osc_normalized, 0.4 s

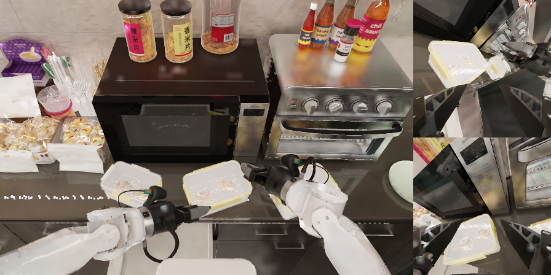R 496 -136 170, 78 43 -47, 21 -87 -45, 76. L 379 21 130, 48 -76 -44, -35 -63 70, 65. Camera 0 3 854, 66 1 -75, 2 -100 1

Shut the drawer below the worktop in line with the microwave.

[-0.138, -0.175, 0.147, 0.005, -0.102, -0.005, -0.98, -0.194, -0.191, -0.101, -0.402, 0.168, 0.017, -0.43]
